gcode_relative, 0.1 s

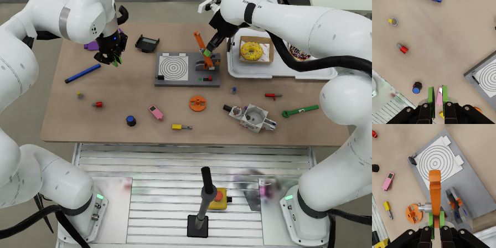R 504 -44 152, -12 44 -89, 82 -46 -34, 12. L 412 281 210, 0 0 -100, 79 -61 0, 16. Camera -208 25 1051, 42 1 -91, 2 -100 0

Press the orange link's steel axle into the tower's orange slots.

T1 G91 G1 X4.6 Y3.1 Z-0.5 A0.7 B-2.2 C2.7 S0.0
T2 G91 G1 X0.0 Y0.5 Z0.1 A0.0 B0.0 C0.0 S16.6
